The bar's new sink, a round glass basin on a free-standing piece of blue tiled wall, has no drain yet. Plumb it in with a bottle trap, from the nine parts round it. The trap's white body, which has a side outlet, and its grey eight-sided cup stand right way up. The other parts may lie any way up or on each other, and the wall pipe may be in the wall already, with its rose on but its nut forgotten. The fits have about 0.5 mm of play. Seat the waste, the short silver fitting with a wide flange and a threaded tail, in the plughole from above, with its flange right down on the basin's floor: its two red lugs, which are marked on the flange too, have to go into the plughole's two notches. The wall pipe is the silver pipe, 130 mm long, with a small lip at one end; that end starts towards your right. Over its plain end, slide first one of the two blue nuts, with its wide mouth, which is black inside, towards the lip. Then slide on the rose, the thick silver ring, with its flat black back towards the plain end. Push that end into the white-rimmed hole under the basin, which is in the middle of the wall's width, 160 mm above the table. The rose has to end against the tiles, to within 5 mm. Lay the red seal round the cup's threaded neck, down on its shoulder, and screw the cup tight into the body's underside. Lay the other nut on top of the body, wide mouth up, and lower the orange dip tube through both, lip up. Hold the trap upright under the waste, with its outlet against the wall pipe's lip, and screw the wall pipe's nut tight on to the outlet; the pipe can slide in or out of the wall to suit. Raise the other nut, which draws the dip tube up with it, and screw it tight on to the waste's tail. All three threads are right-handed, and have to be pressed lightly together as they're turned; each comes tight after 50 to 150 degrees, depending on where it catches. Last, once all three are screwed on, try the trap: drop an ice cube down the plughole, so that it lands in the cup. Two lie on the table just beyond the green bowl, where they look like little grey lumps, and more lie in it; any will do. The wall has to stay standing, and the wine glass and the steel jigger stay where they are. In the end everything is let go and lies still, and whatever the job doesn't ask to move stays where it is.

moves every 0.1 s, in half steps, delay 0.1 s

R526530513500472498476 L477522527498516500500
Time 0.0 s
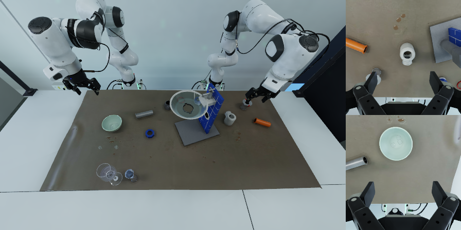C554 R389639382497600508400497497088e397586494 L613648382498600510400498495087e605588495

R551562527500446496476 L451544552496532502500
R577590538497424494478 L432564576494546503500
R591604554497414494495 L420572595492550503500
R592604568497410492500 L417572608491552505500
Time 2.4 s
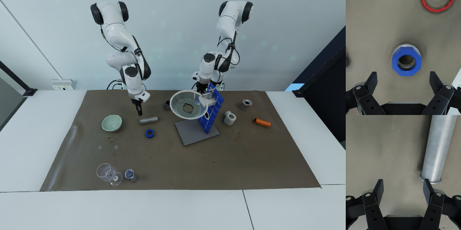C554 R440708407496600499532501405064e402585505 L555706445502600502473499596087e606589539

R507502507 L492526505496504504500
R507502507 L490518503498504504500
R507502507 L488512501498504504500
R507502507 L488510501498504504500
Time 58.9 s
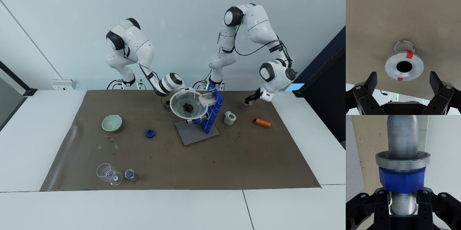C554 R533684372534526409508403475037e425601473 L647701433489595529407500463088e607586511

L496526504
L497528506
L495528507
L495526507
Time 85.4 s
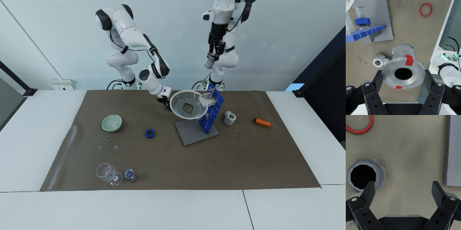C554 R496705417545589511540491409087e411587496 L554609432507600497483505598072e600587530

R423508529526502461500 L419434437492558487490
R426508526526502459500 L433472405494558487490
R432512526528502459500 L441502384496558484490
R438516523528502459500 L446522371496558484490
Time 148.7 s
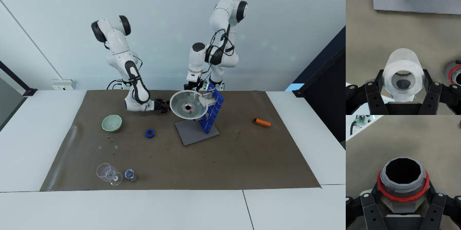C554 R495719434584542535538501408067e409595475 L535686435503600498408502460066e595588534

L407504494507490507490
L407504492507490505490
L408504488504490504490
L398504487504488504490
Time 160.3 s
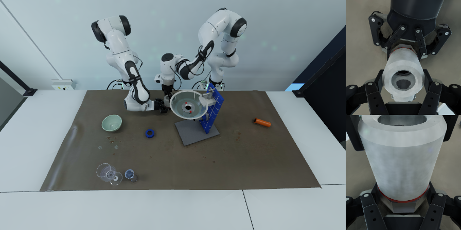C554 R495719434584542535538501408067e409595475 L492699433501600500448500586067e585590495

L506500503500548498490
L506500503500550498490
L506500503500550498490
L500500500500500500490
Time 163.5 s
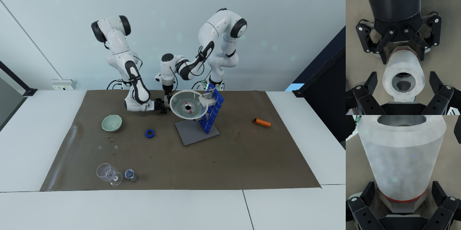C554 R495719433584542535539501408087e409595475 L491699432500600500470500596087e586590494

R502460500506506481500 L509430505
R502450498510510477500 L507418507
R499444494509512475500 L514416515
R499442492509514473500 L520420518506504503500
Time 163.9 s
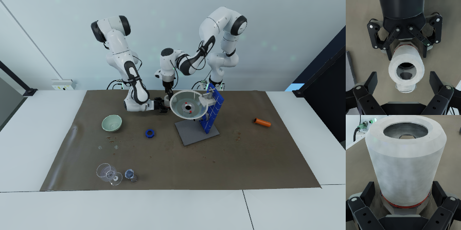C554 R496716435585536537539501408087e409595475 L493690431502600498469503595087e586589499

R499442492509516473500 L530426521506504503500
R499442494509516473500 L538430520506504503500
R496454496508514479500 L530452517504506504500
R494468497504512485500 L517472512504506504500
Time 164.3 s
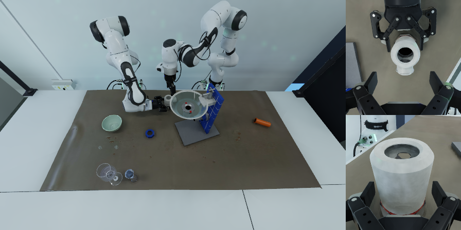C554 R497709434590526536537501407087e407595474 L497679433502600498468502595087e587588508

R494476497503512490500 L507490511506506503500
R496480496503510492500 L503504512508506503500
R496480498501510494500 L501508510509506505500
R496482496501510494500 L501508508509506505500
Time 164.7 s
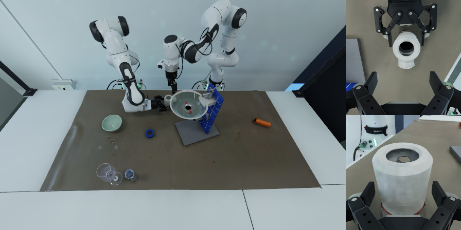C554 R497708434591523535536501407087e407595474 L498676433503600497468503595087e588587511

R494484499501508494500 L501506506506504503500
R494488501502506496500 L500504504
R496492500 L498502504
L496500502
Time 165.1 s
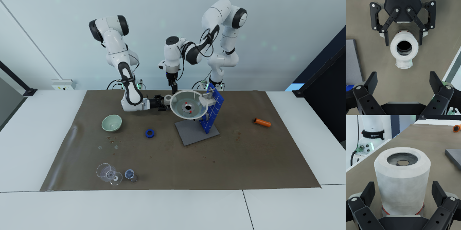C554 R496706433593520532532501405087e406594475 L499677434501600500470500595087e588587511

hold
R504500502
R504502502
R504502502
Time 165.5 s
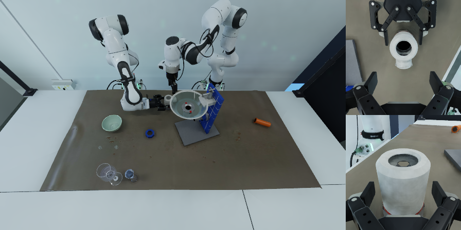C554 R496706433593520531532501405087e406594476 L499677434501600501470500595087e588587511

R504502502
R504502502
R504502500
R504502500
R502504498
R502504498
R502504498
R502504498500500502460
R502504498500500502460
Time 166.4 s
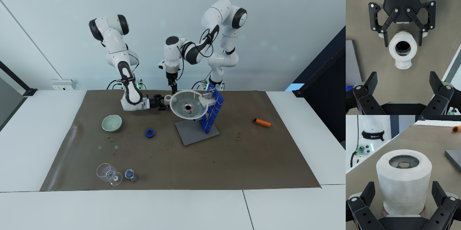C554 R496706434593520531532500405086e406594476 L498677434501600501470500595087e588587511

R502504498500500502460
R502504498500500502460
R502504498500500502460
R502504498500500502460
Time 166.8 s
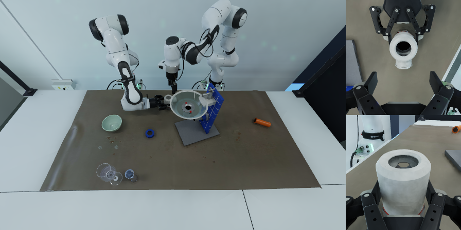C554 R496706434593520531532500405066e406594476 L498677434501600501470500595087e588587511

R502504498500500502460
R502504498
R502504498
R502504498
R500504498
R500504498
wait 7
R498482498
R496460496
R473444475500496500490
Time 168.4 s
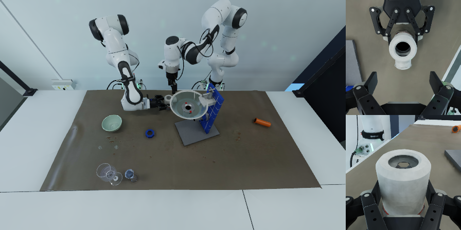C554 R496706433593520531532501405066e406593476 L498677434501600501470500595087e588587511

R449428457500492500490
R421420438500488498490 L480520482488482501500
R397416427500486498490 L460538462476462503500
R387418422502484496490 L438558451468448506500
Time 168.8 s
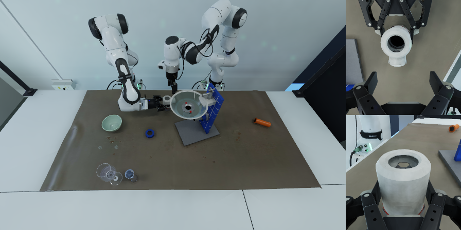C554 R492700426592523532533501406066e404593478 L498677432501600497465504594087e588587510

R385424424502484496490 L426574450467444508500
R387428426504482496490 L420582447471438513500
R389436428504480496490 L415586441476432519500
R391442426506480495490 L413582437478432523500
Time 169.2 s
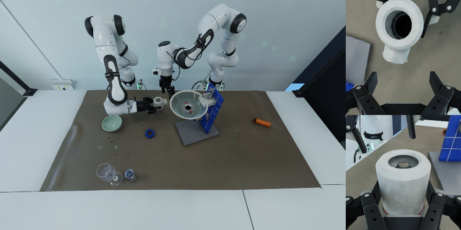C554 R477690412590524535536499407066e400593476 L489686424503597476438521576087e585589500

R391448422508480495490 L412576433477434525500
R391452424508480495490 L418566435473442527500
R391456426508478495490 L425558440467448526500
R394458431508478495490 L436546445462454524500
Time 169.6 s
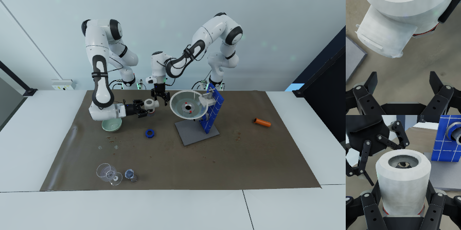C554 R464682399589524540541498409066e396596470 L478698415503593462414522547087e579596485

R396460437508478497490 L442536450460454523500
R401464443508480497490 L449526453456464523500
R406468450508482497490 L455520455454470521500
R413472459508482497490 L465516458454476519500
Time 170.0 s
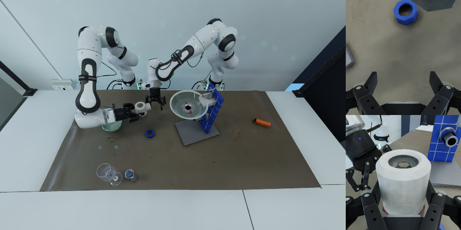C554 R453676388587523544546498411066e392602462 L469706409502582443404519523087e570602479

R418476467508482499490 L471512459454480519500
R429482480508484499490 L474510461452480519500
R438488489508486499490 L476510460452480519500
R450494502508488499490 L476510462454480517500
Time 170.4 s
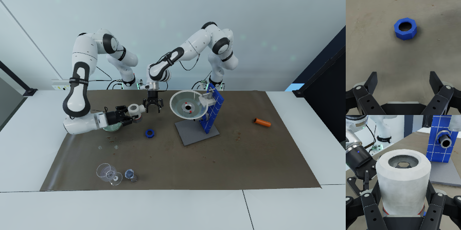C554 R446672380585521547549498413066e389608456 L464709404501565424401512509087e563607479

R457498511506488501490 L476510464454482517500
R462500518506490501490 L478510462457484515500
R464498520506490501490 L479510460459484515500
R464498522506490501490 L487508453469486511500
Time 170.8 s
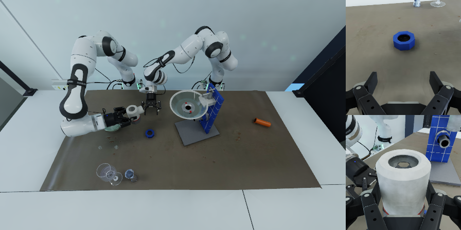C554 R444672378585521548550498413066e388610454 L460712401503545411400505499087e554614479

R464498522506490501490 L492506447477488509500
R468498518506492499490 L500502442489490505500
R477498511506496499490 L505498439494492503500
R489500507 L508494447498494502500
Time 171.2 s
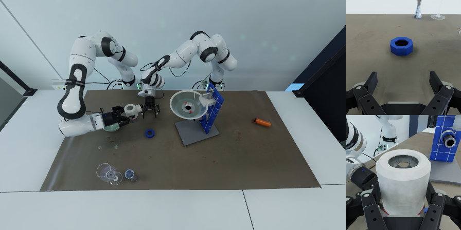C554 R441671381583521551552500415066e387611453 L458715396505535406400500495087e548620479

L507494457
R504500504 L507496469
R506498501 L506496477
R506498501 L508496481
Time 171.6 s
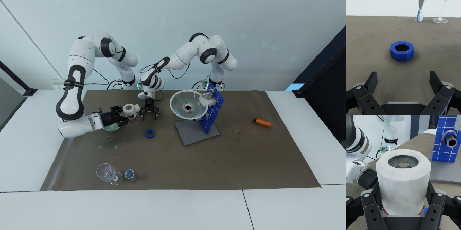C554 R439671381583520552553501415066e386611453 L458715392506533406400499494087e548622477

R506498501 L508496481
R506500501 L508498483
R504500502 L507500487
L504500496
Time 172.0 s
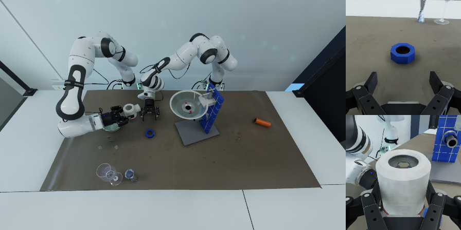C554 R440671381583520552553501415066e386611453 L459714390506533406400498493087e548622477

hold
L496498504
L497498506
L498498504
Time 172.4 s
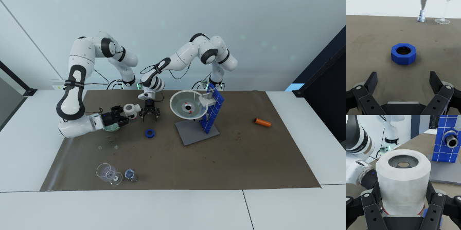C554 R440671381583520553553501415066e386611453 L459715390506534406400498493087e548622476

hold
hold
L504498498
hold
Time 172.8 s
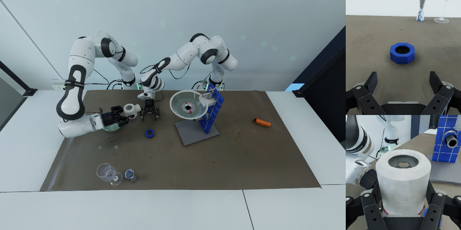C554 R440671381583520553553501415066e386611453 L459715390506534406400499493087e548622476

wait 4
L504504479
L505508457
L505512435
L504520423
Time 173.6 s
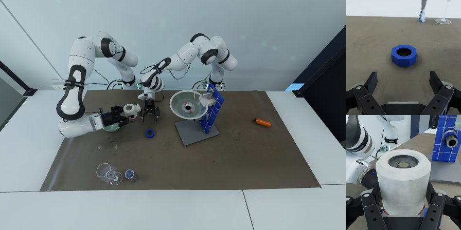C554 R440671381583520552553501415066e386611453 L460714387507534406400499492087e549622475

L499526422
L496526430
L492524443
L488518463
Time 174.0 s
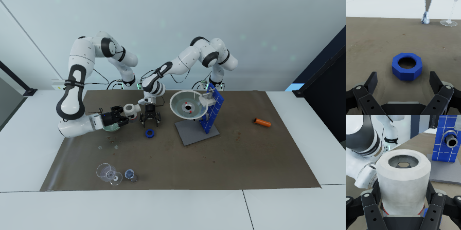C554 R440671381583520552553501415066e386611453 L462716377508535406400499492087e549625471

L487514469
L489512473
L489512473
L493512473
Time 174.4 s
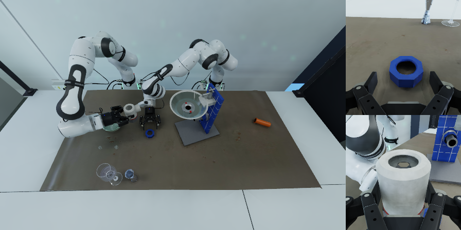C554 R440671381583520552553501415066e386611453 L462717373508535406400499491087e549628470

L493514473
L493514473
L491512473
L492512479
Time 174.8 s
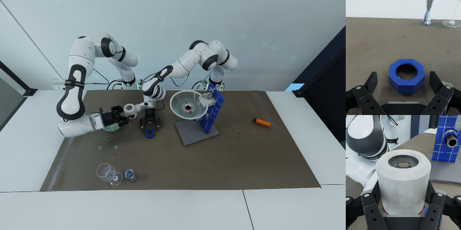C554 R440671381583520552553501415066e386611453 L462718370508535406400499491087e549629469

L490510485
L491510489
L489508493
L491508493
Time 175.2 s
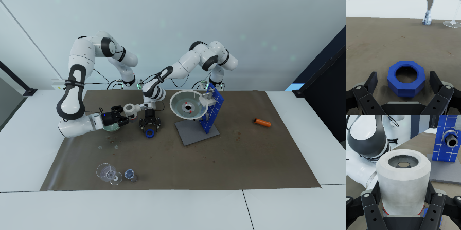C554 R440671381583520552553501415066e386611453 L462718368508535407400499491087e549630468

L493506495
L494504497
L494502499
L494498503
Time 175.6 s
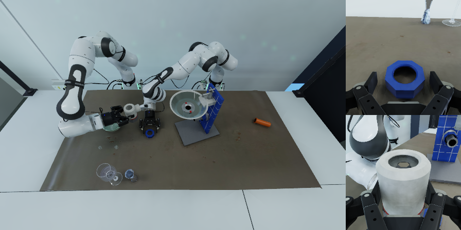C554 R440671381583520552553501415066e386611453 L461719367507535406400499493087e549631467

L496498502
L498498504
L502498502
L504498500
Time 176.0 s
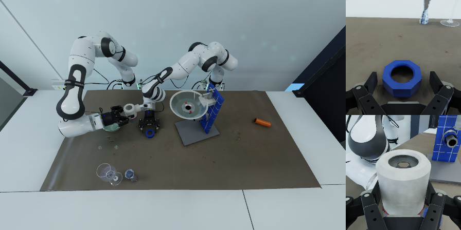C554 R440671381583520552553501415066e386611453 L460719368506534406400499493087e548632468

L504498500
L504498500
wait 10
L504500502500500500460
L504500502500500500460
L504500502500500500460
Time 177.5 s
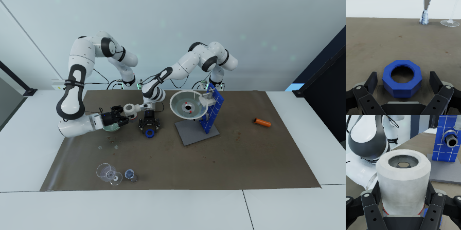C554 R440671381583520552553501415066e386611453 L460719368506534406400499493080e548632468

L504500502500500500460
L502500502500500500460
L502500502500500500460
L502500502500500500460
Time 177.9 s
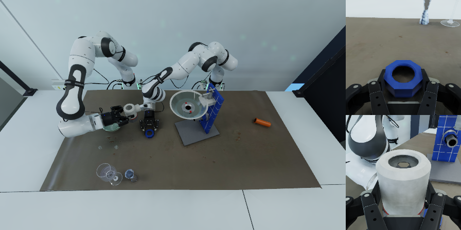C554 R440671381583520552553501415066e386611453 L461719367506534406400499493060e548632468

hold
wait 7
L502470500
L500440500
L501414506498504482490
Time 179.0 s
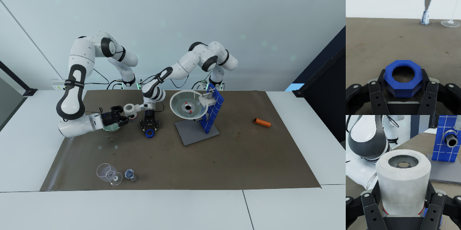C554 R440671381583520552553501415066e386611453 L461718368506534406400499493060e549630468

L504398514496508464490
L507396523495514440490
L508398533494516424490
L508400539492518412490
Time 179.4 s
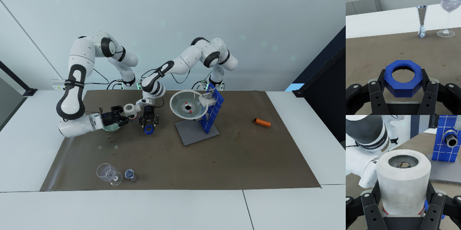C554 R440671381583520552553501415066e386611453 L461703368507529404401516498060e551624471

L509402541492518408490
L508402539492518406490
L508400537489518405490
L510398533489514405490
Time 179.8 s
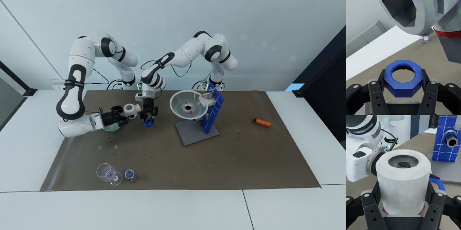C554 R440671381583520552553501415066e386611453 L462689373508520402418557505060e553617476

L508396533489510403490
L506394534489508403490
L502396534489508403490
L502396532489508403490
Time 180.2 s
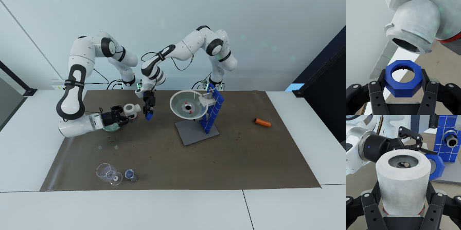C554 R440671381583520552553501415066e386611453 L464674377511511401453588505060e555611482

L502396532489508403490
L502394532489504403490
L502394532489500403490
L498396532489498403490
